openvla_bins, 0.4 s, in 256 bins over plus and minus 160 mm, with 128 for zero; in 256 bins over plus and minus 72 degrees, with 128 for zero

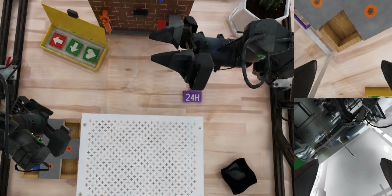R 18 -103 443, -99 -7 -11, 3 70 -72, 75. L -248 66 638, 30 2 95, -78 -58 26, 76. Camera 742, 0 -14 -99

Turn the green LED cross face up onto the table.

128 128 128 128 128 128 243 127 167 132 135 123 185 243
